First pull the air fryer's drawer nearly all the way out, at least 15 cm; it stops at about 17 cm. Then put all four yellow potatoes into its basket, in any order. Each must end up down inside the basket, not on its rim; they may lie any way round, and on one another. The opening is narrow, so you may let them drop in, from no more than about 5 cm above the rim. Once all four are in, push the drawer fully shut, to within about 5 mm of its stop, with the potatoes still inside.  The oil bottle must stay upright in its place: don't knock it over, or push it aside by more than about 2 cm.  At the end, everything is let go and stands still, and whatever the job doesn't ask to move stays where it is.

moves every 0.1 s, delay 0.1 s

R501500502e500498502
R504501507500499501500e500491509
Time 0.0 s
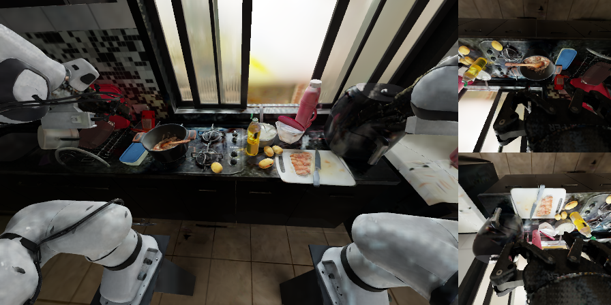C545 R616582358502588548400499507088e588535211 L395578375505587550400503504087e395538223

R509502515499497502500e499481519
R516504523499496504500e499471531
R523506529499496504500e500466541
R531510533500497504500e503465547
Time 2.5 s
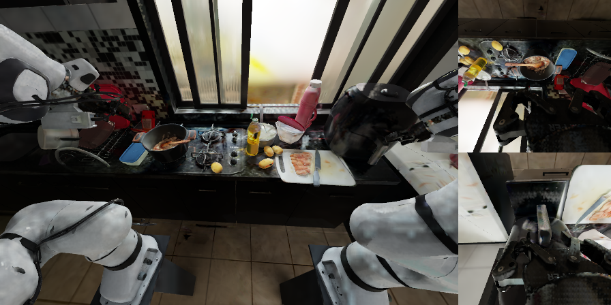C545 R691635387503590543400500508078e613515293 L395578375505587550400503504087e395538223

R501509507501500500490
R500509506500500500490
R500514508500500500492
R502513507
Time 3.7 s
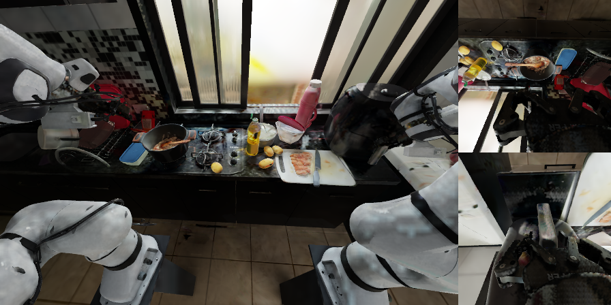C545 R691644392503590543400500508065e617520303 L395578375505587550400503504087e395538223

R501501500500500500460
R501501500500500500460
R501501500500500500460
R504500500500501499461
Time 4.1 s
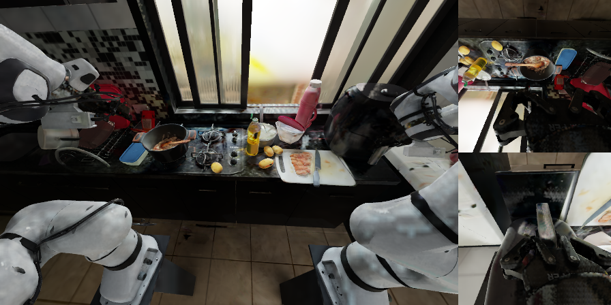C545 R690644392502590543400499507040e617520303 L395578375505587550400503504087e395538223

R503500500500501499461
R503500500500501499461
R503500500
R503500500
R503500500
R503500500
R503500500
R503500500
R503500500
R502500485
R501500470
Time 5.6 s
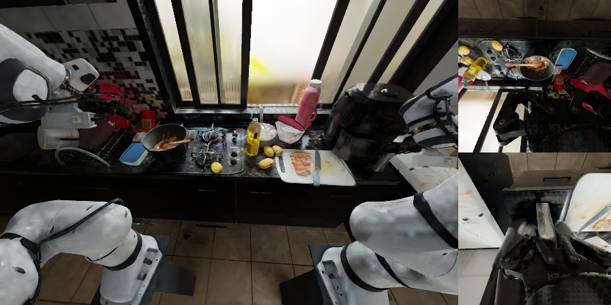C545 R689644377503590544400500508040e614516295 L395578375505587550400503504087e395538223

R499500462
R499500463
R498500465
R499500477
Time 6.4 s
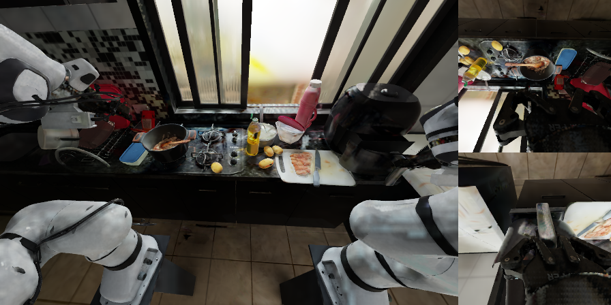C545 R687644357503590544400500508040e611512284 L395578375505587550400503504087e395538223

R499499487
R499499490
R499499490
R499499490
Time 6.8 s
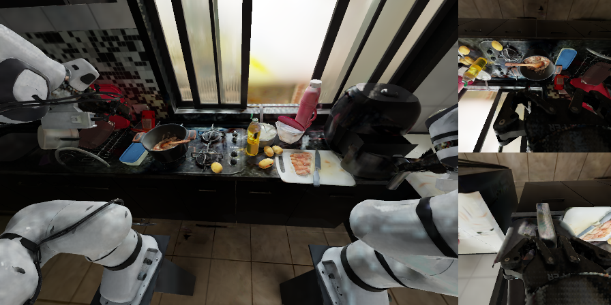C545 R687644353504590543400500508040e610512281 L395578375505587550400503504087e395538223

R499499490
R499499491
R499499494
R499499497
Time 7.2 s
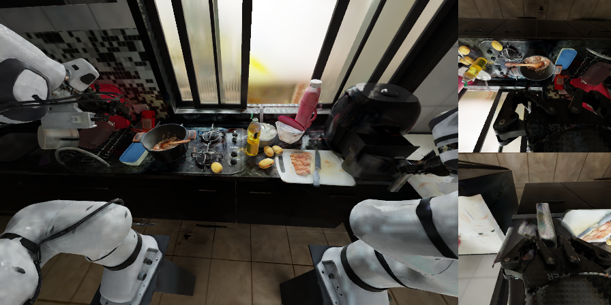C545 R687644351504590543400500508040e609511279 L395578375505587550400503504087e395538223

R499499498
R499499498
hold
hold
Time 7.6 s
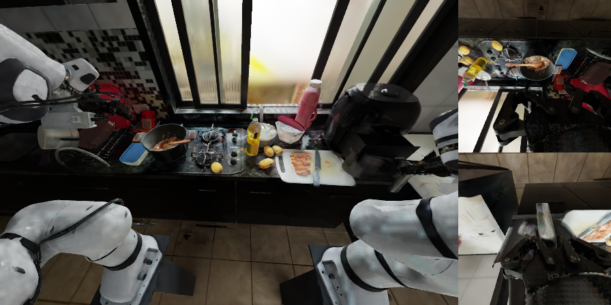C545 R687644350504590543400500508040e609511279 L395578375505587550400503504087e395538223

hold
hold
R500499501500500500537
R500499501500500500537
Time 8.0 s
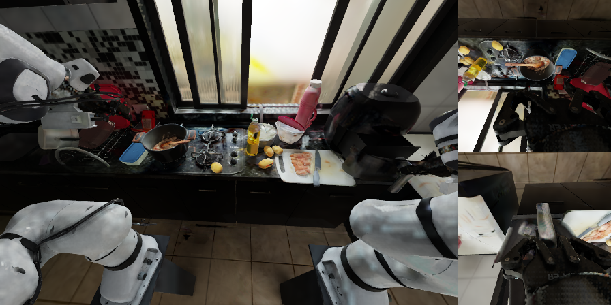C545 R687644350504590543400500508040e608511277 L395578375505587550400503504087e395538223

R497476495497502500537
R494457487493504501529
R479447488493504502519
R467454492494503502509
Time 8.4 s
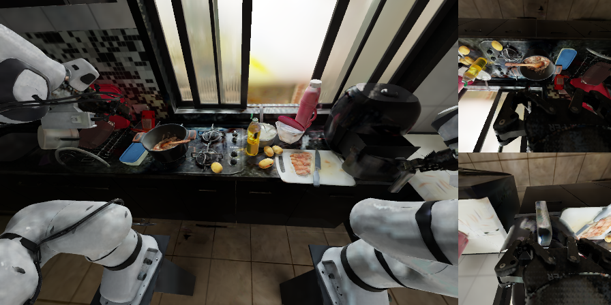C545 R684628347505592538401500513076e599510266 L395578375505587550400503504087e395538223

R461464500494503501500
R462463501494503500500
R461461499495502501500
R460462498495503501500
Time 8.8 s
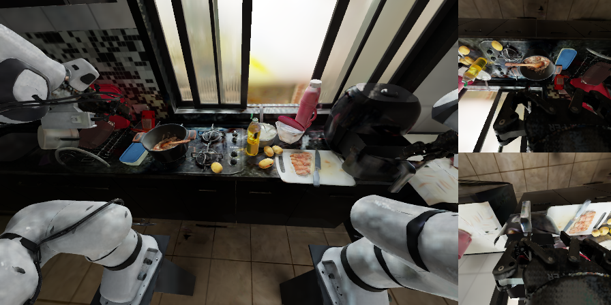C545 R668612347506595532401500516076e582513252 L395578375505587550400503504087e395538223

R477479500497502501500
R494495500
R505506500
R502503502
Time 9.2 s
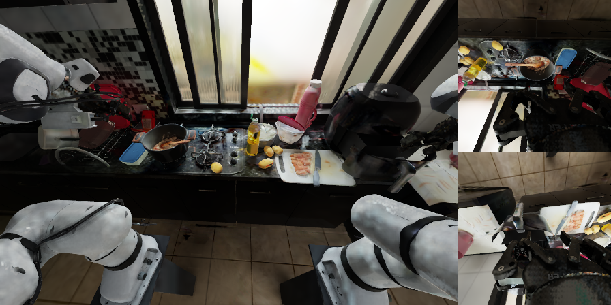C545 R662607347506595529402500518076e574516247 L395578375505587550400503504087e395538223

R499500503
R499501502
hold
hold
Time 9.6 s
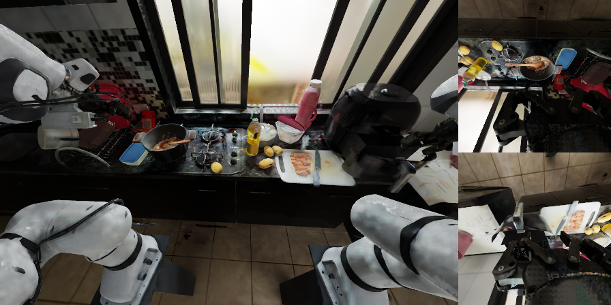C545 R662607347505595529402500518076e574515247 L395578375505587550400503504087e395538223

hold
hold
R499500501e501499501
R498501504499501501500e503499502
R496502508499502501500e506497504
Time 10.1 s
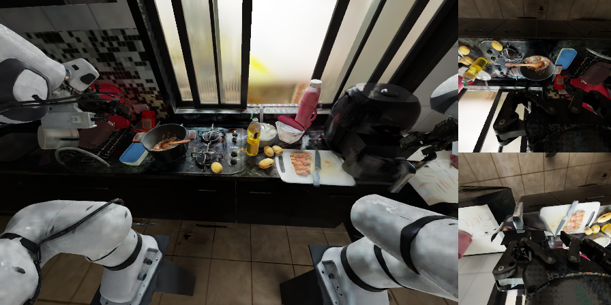C545 R661607348505596529402499518076e575515248 L395578375505587550400503504087e395538223

R494504512498503502500e509496506
R492505515498505502500e511496507
R490507518497506502500e514495509
R488507522497506502500e515495510
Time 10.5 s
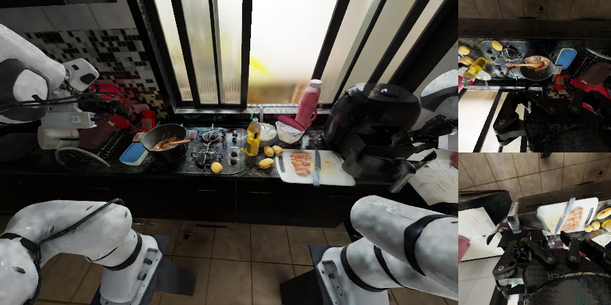C545 R658609354503596526403496525076e579513251 L395578375505587550400503504087e395538223

R485509524497507502500e516494513
R482510527497508503500e517494515
R479512528497509503500e517495517
R476513530497509502500e517495520
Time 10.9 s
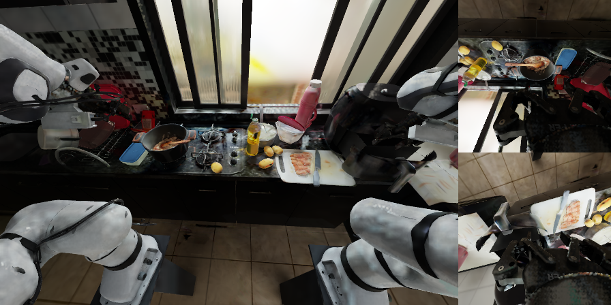C545 R650613365501598522407493536076e586511257 L395578375505587550400503504087e395538223

R473514531496509502500e516496522
R467516532496510502500e516497525
R465517532496510502500e515497527
R462519531496510501500e513499528
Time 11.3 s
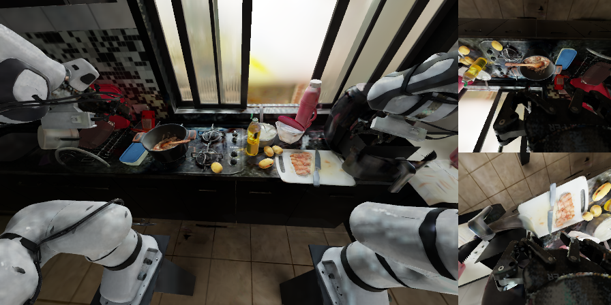C545 R636620378499599516413491549076e592510267 L395578375505587550400503504087e395538223

R459520530496510501500e510500529
R456520529497511501500e508501531
R453522526497511501500e505503531
R450522523497510500500e503504531
